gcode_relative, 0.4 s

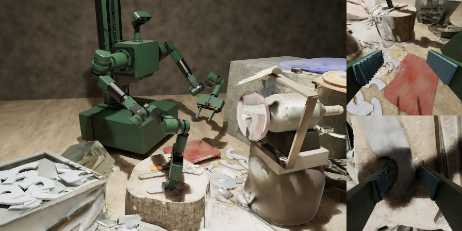R 629 -627 194, -23 4 -97, -40 91 13, 49. L 569 -71 289, -11 -78 -61, -99 10 5, 78. Base. Camera 1066 -1508 857, -41 85 -34, 90 44 0

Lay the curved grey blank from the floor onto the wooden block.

T1 G91 G1 X6.3 Y4.5 Z32.2 A0.6 B0.2 C0.2 S48.2
